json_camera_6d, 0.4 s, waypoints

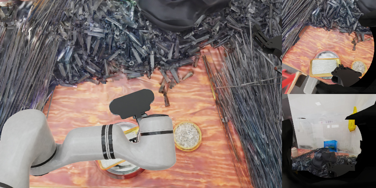R 316 -163 728, -25 -81 53, 97 -24 9, 62. L 11 122 828, -5 14 99, 94 -33 9, 3. Camera 908, 0 -27 -96
{"right": {"position": [0.316, -0.163, 0.728], "rotation": [-0.054, -0.535, -0.843, 0.965, -0.244, 0.093], "gripper": 0.062}, "left": {"position": [0.011, 0.122, 0.828], "rotation": [-0.342, -0.932, 0.119, 0.938, -0.333, 0.092], "gripper": 0.003}}

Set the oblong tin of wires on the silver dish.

{"right": {"position": [0.316, -0.163, 0.728], "rotation": [-0.054, -0.535, -0.843, 0.965, -0.244, 0.093], "gripper": 0.062}, "left": {"position": [0.013, 0.121, 0.830], "rotation": [-0.331, -0.937, 0.112, 0.942, -0.323, 0.090], "gripper": 0.000}}
